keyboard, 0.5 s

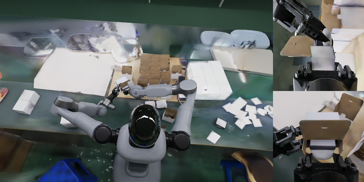R -70 1172 664, -29 82 50, 86 0 50, 55. L -128 1169 716, 53 1 85, 2 100 -3, 52. Camera 1355, 1 87 49, 100 -1 0

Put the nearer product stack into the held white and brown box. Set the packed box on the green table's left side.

R> a1 w1 x36 L> x5
